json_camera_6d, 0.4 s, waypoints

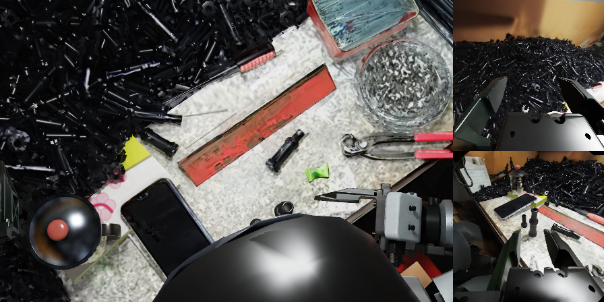R 117 78 667, -96 -5 27, 10 -98 19, 35. L -260 30 533, -19 -86 48, 98 -22 0, 82. Camera 725, 0 -18 -98
{"right": {"position": [0.117, 0.078, 0.667], "rotation": [-0.252, -0.207, -0.945, 0.098, -0.977, 0.187], "gripper": 0.035}, "left": {"position": [-0.260, 0.030, 0.533], "rotation": [-0.103, -0.465, -0.879, 0.976, -0.218, 0.001], "gripper": 0.082}}

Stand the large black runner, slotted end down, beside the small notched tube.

{"right": {"position": [0.122, 0.071, 0.643], "rotation": [-0.228, -0.205, -0.952, 0.115, -0.976, 0.182], "gripper": 0.036}, "left": {"position": [-0.260, 0.030, 0.533], "rotation": [-0.103, -0.465, -0.879, 0.976, -0.218, 0.001], "gripper": 0.082}}
